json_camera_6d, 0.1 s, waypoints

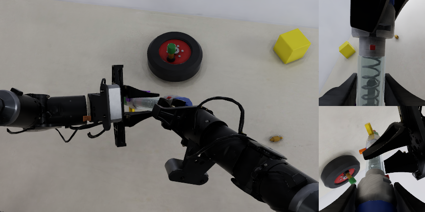R 26 6 604, -46 -34 82, -79 -25 -55, 44. L -15 -4 662, 94 -6 33, 2 99 13, 30. Camera 722, 0 -49 -87
{"right": {"position": [0.026, 0.006, 0.604], "rotation": [-0.398, 0.904, 0.156, -0.793, -0.254, -0.554], "gripper": 0.044}, "left": {"position": [-0.015, -0.004, 0.662], "rotation": [0.338, 0.112, -0.935, 0.023, 0.992, 0.127], "gripper": 0.030}}

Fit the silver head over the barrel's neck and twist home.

{"right": {"position": [0.021, 0.006, 0.612], "rotation": [-0.388, 0.907, 0.165, -0.797, -0.241, -0.554], "gripper": 0.000}, "left": {"position": [-0.015, -0.004, 0.662], "rotation": [0.335, 0.113, -0.935, 0.022, 0.992, 0.128], "gripper": 0.000}}
